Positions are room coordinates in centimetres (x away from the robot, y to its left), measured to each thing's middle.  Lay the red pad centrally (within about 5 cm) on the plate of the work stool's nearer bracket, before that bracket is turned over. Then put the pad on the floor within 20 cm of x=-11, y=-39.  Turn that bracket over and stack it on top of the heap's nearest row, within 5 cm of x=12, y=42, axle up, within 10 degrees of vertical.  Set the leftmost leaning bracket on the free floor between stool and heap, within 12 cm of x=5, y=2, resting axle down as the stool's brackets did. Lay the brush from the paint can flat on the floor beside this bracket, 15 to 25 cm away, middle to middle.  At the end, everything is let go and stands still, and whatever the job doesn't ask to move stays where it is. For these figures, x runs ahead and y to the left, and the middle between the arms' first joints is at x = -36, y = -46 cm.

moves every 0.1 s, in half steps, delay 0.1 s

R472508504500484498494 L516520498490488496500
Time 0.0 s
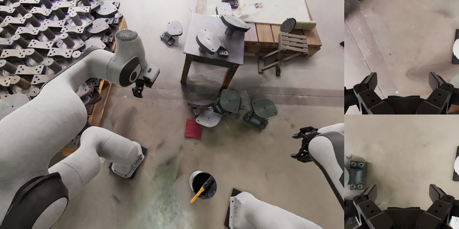C570 R638664271501600498462498407085e593578163 L462664345498600498461498408085e418578237

R444516509498470494494 L532538494482474494500
R444516509498470494500 L532538494480476494500
R430524509498464494493 L542552496476470492493
R424530507500458492493 L550556497472464490493
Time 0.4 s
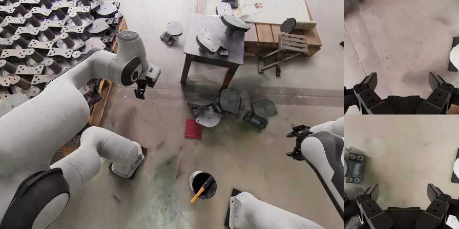C570 R631665273504600497474498403076e595578162 L465668343502600492469493405082e419577240

R442528503500466494500 L544546502476470492500
R434530503500462494494 L548550501474468492500
R428532503500456494494 L552554501472464492500
R444526503500464496500 L544542502476470492500
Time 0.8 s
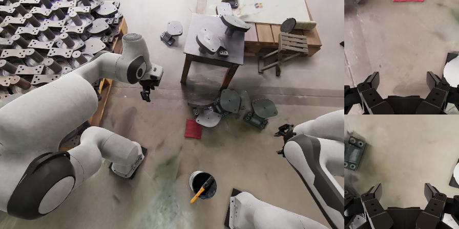C570 R621668275508600497493498400065e596579161 L470675342508598481483482403078e423574249

R434528503498462494493 L548548501474466492494
R428530505498458494493 L552554501472462490494
R442528505498466496495 L544542502478470492500
R432532507498462496494 L548550501474468492500
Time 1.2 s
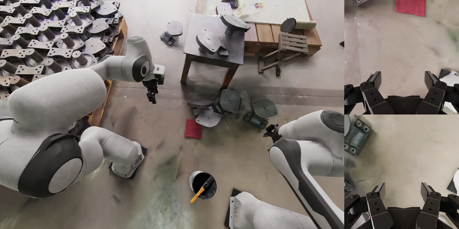C570 R611670276512599499511497401058e598578161 L476682341516595472497472404072e426571257

R426536509498456496494 L554554499472464492500
R442532507498464496500 L546544502476470494500
R432534509496462496493 L548550501474468492493
R428536509496458494493 L554556501472464492493
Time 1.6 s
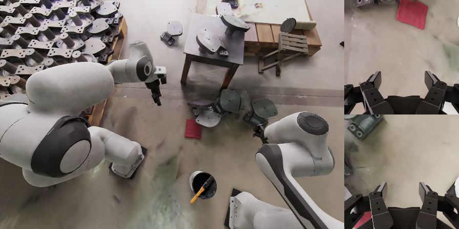C570 R602673278515599501529497404050e600578162 L481688340524590464509461408069e429570266

R442532509496466496500 L546544502476470494500
R434534509496462496494 L548552501474468494500
R428534513494458494494 L554556501472464492500
R444528511496466496500 L546544504478470494500
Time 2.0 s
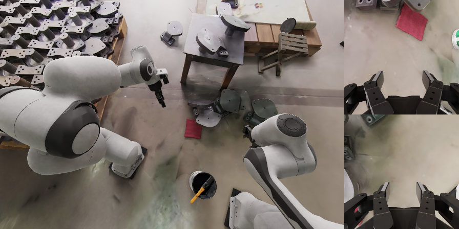C570 R592676279517599503546495411039e601576165 L487694339534584458521450416065e433570274

R434530513494462494493 L548552501474468494494
R428530517494456492493 L552556501472464492494
R442524517496464494500 L544546504478470494495
R432526519496460492494 L546554502474468494500
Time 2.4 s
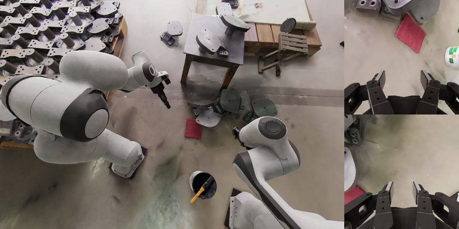C570 R582679280519598506561493421032e602575169 L493700338544577455530440426059e436571282

R426528519494456492494 L550558501472464494500
R442524517496464492500 L544548504478470494500
R432528519494462492494 L546556502474468494494
R426530521494458492494 L550560501472466494494
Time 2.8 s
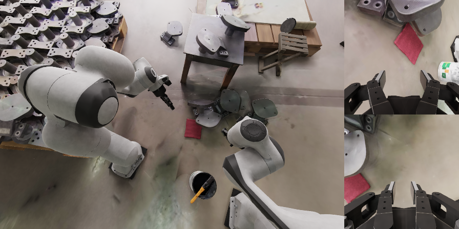C570 R573682282521597509574490433024e601573175 L499706337554570454538431439056e440573290

R440526519494464494500 L542548504478472494500
R436528519494464494493 L546556502476470494500
R432530519494462492493 L552562501472466492500
R424538521496458492489 L562568501470460490493
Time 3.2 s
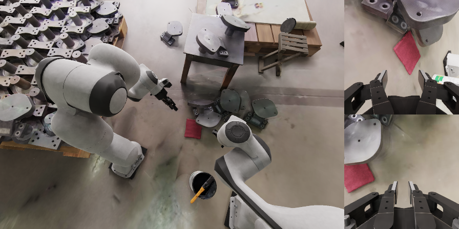C570 R564685284522597511584487447013e600572182 L504712337564562455544422454052e444577299

R414546523494454492494 L564576497466460490493
R412556525494456492489 L550562497476472492495
R412564527492458492494 L532544500484486494500
R432556523492468494500 L520524504494494496500
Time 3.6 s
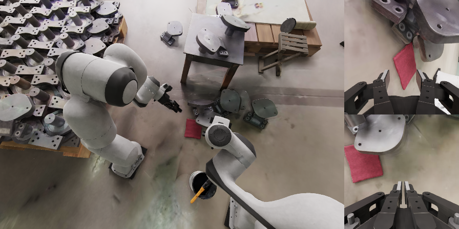C570 R553690286524596516593483467001e597571191 L510721336573555459548416473045e448581306

R436564525492474496500 L516508508498496496500
R440572529494478498500 L514500506
R444570527496482498500 L512500502
R446582527496486498499 L510502498
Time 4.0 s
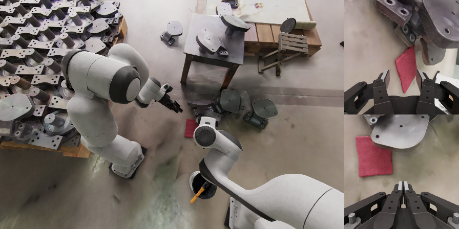C570 R545698289524595518596480480001e595572204 L511722337574554460548416474045e450582309

R450590529496490500499 L506502496
R452594529496494500499 L504504498
R460578524
R466572522
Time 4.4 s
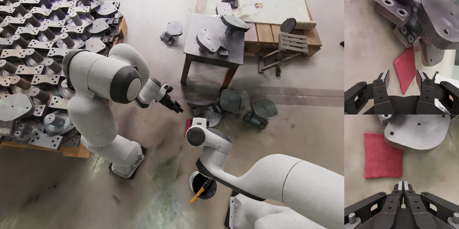C570 R539708292524595519597479485001e592574217 L512722337574553460547415474045e450583309

R470564522
R476558520
R480554518
R482548514
